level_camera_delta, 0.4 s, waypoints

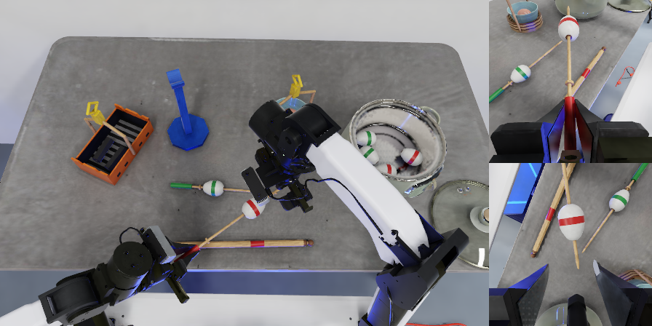R 82 657 274, -6 100 0, -45 -3 89, 57. L -96 721 157, 64 61 47, 59 0 -81, 13. Camera 852, 2 89 45, 100 -2 0

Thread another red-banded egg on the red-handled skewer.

R561491524504522494501 L500500500500500500487
